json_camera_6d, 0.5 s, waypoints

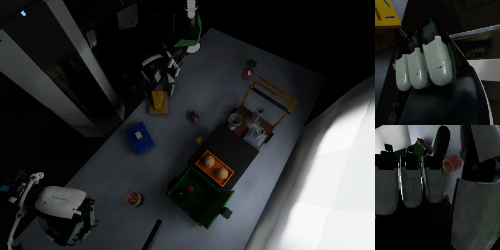R -283 280 496, 4 70 71, -100 9 -3, 24, tips 39 93 67, 40 44 72, 23 74 8, 39 72 -5, 53 72 -17. L -119 -129 822, 1 81 59, -100 3 -2, 70, tips 26 -119 75, 28 -24 79, 20 -74 9, 32 -73 -5, 47 -73 -20. Camera 717, 0 -41 -91
{"right": {"position": [-0.283, 0.280, 0.496], "rotation": [0.090, 0.707, -0.701, -0.995, 0.094, -0.033], "gripper": 0.024, "thumb": [0.039, 0.093, 0.067], "index": [0.040, 0.044, 0.072], "middle": [0.023, 0.074, 0.008], "ring": [0.039, 0.072, -0.005], "little": [0.053, 0.072, -0.017]}, "left": {"position": [-0.119, -0.129, 0.822], "rotation": [0.033, 0.591, -0.806, -0.999, 0.031, -0.018], "gripper": 0.070, "thumb": [0.026, -0.119, 0.075], "index": [0.028, -0.024, 0.079], "middle": [0.020, -0.074, 0.009], "ring": [0.032, -0.073, -0.005], "little": [0.047, -0.073, -0.020]}}

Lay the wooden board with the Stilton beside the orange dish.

{"right": {"position": [-0.283, 0.280, 0.496], "rotation": [0.090, 0.708, -0.700, -0.995, 0.094, -0.032], "gripper": 0.029, "thumb": [0.039, 0.093, 0.067], "index": [0.040, 0.044, 0.072], "middle": [0.023, 0.074, 0.008], "ring": [0.039, 0.072, -0.005], "little": [0.053, 0.072, -0.017]}, "left": {"position": [-0.084, -0.116, 0.749], "rotation": [0.139, 0.586, -0.798, -0.987, 0.151, -0.061], "gripper": 0.027, "thumb": [0.026, -0.119, 0.075], "index": [0.028, -0.024, 0.079], "middle": [0.019, -0.074, 0.009], "ring": [0.032, -0.073, -0.005], "little": [0.047, -0.073, -0.020]}}
